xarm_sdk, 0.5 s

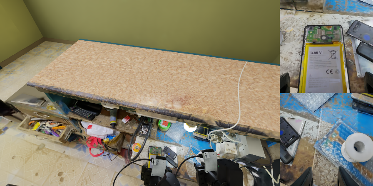R 203 -278 76, 65 -10 -75, -15 -99 0, 31. L 263 -96 19, 71 -29 -64, -38 -92 0, 88. Camera 128 22 733, 65 -18 -74, -27 -96 0
right.set_servo_cartesian([203.1, -277.5, 76.1, 179.8, -41.5, -8.7])
right.set_gripper_position(265)
left.set_servo_cartesian([262.7, -96.0, 19.1, -179.8, -50.5, -22.6])
left.set_gripper_position(758)

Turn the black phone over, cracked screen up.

right.set_servo_cartesian([203.3, -277.5, 76.2, 179.8, -41.5, -8.7])
right.set_gripper_position(260)
left.set_servo_cartesian([256.3, -89.7, 18.5, -179.0, -50.8, -22.4])
left.set_gripper_position(766)
